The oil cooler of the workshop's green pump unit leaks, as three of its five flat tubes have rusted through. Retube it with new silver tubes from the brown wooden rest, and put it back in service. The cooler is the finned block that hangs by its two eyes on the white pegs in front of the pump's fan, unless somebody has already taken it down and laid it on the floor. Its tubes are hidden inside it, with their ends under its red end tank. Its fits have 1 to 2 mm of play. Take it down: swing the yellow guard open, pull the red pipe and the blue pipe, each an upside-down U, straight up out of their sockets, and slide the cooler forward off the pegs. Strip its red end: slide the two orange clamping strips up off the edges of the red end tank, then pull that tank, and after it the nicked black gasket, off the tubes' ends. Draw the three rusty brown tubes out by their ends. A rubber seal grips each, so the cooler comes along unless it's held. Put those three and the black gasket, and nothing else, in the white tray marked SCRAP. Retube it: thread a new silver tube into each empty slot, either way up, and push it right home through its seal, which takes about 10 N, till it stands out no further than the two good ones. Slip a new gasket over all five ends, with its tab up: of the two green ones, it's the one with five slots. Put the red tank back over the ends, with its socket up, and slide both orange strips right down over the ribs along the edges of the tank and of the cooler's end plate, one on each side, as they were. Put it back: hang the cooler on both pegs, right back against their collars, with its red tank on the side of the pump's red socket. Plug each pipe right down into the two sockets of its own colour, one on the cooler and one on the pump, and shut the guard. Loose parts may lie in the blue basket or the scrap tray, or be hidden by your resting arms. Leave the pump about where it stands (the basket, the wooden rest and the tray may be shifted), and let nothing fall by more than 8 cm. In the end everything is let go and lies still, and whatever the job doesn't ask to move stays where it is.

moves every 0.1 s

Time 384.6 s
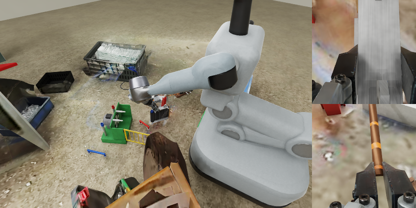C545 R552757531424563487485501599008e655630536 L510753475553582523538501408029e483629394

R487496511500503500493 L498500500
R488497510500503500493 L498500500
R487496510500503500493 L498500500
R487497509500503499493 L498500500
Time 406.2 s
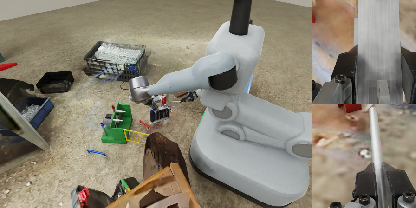C545 R552765512418557502503501600008e660644520 L510753475553582523538501408029e483629394

R497503489501493500500
R496504489500493500500
R496505488500492500500
R496505487500492500500
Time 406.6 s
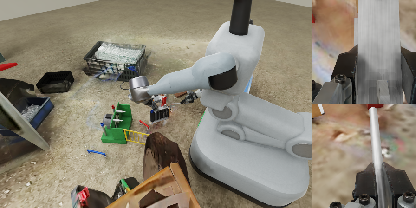C545 R551766507418557493492501600008e659645521 L510753475553582523538501408029e483629394

R496505486500492500500
R496505488500493500500
R495505488501493500500
R495506487501493500500
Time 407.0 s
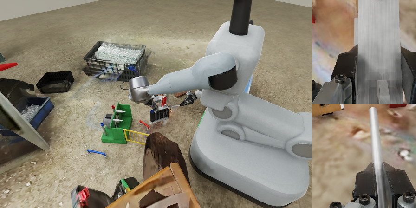C545 R550768502420557485481500598008e656646522 L510753475553582523538501408029e483629394

R495506486500492500500
R496506487500492500500
R496506489500493500500
R495505489500494500500
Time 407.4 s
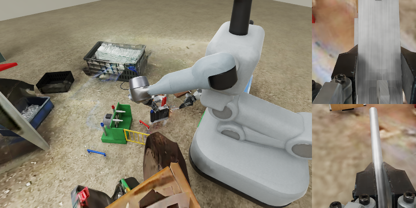C545 R549770496422558476471501596008e654648522 L510753475553582523538501408029e483629394

R495504491500495501500
R495503492500496501500
R496504492500496500500
R495503492500496500500
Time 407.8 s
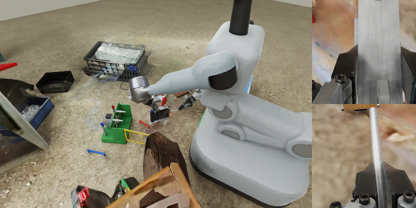C545 R547771493423557471465501594008e652650522 L510753475553582523538501408029e483629394

R495503494500497500500
R496503494500497500500
R497503494
R498502497
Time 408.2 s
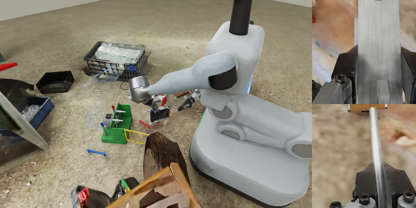C545 R546772491424557469462501593008e650651521 L510753475553582523538501408029e483629394

R497501497
R495501498
R494500497
R494500496501499501500
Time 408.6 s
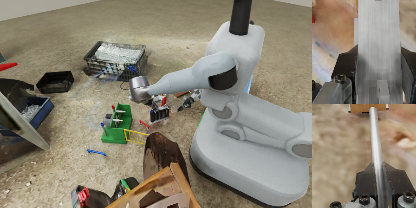C545 R545772491424557469462501593008e650651521 L510753475553582523538501408029e483629394

R494500496
R493500496
R493500497
R493500497
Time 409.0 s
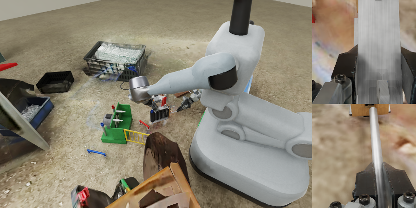C545 R543773490424557469462500592008e649652521 L510753475553582523538501408029e483629394

R494500497
R494500497
R496500498
R497500498
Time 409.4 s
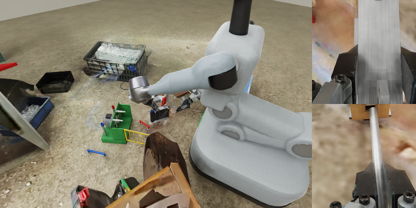C545 R542772489424557469462500592008e648653520 L510753475553582523538501408029e483629394

R498500499
R498500499
R498500499
R498500499
R498500499
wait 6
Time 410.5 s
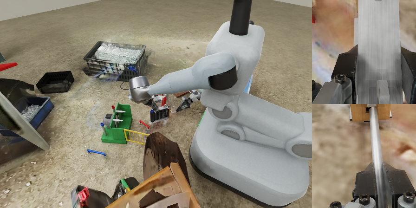C545 R542772489424557469462500592008e648653520 L510753475553582523538501408029e483629394

R502500499499500500490
R503500499
R504501499
R504501499
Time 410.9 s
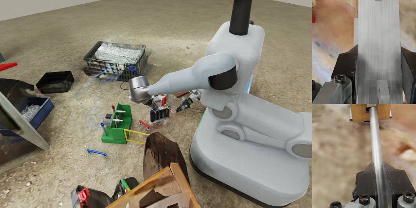C545 R542772489424557468462500592008e648653520 L510753475553582523538501408029e483629394

R502501498
R500500497
R498500497
R497500497
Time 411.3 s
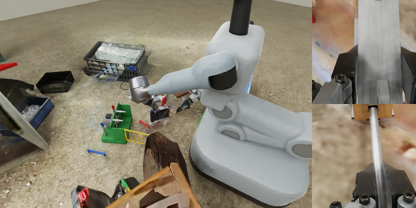C545 R542773488424557468462501592008e648653520 L510753475553582523538501408029e483629394

R495499497
R495499498
R497499498
hold
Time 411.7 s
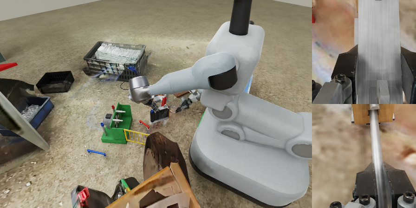C545 R541773488424557468462501592008e648654520 L510753475553582523538501408029e483629394

hold
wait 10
R496500499500500500507
R493500497
R488499495
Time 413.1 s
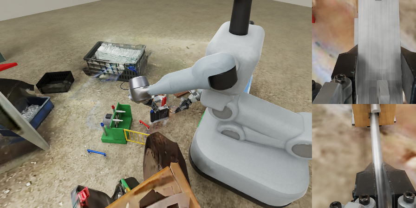C545 R539773487424557468462501592008e647654519 L510753475553582523538501408029e483629394

R486499495
R486499495
R486500495
R486500495
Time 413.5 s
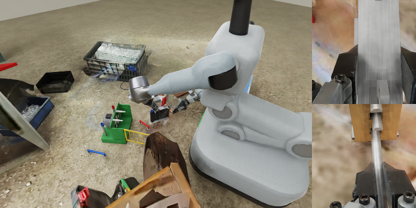C545 R534773485424557468462501592008e645656519 L510753475553582523538501408029e483629394

R486500495
R486500495
R485500494
R485500494
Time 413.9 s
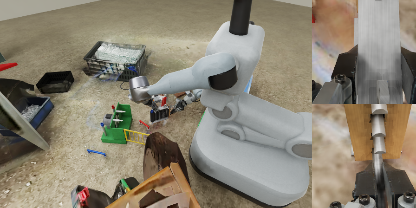C545 R528773483424557468462501592008e642658518 L510753475553582523538501408029e483629394

R491500497500500500521
R497500499500500500521
R500501501500500500515
hold
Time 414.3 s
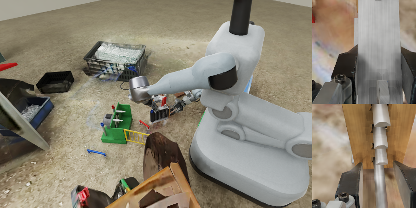C545 R527772482424557468462501592028e641659517 L510753475553582523538501408029e483629394

hold
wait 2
R505500503
R511501504
R515502506
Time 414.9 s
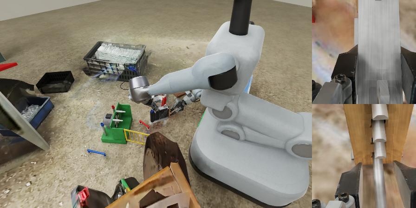C545 R529772483424556468462500592028e642658518 L510753475553582523538501408029e483629394

R515503506e504493507
R514502506e503493507
R512502506
R507501505
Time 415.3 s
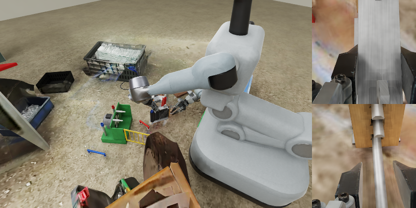C545 R533773484424556468461501592028e643656519 L510753475553582523538501408029e483629394

R508502504
R509502504
R510503505
R509502504
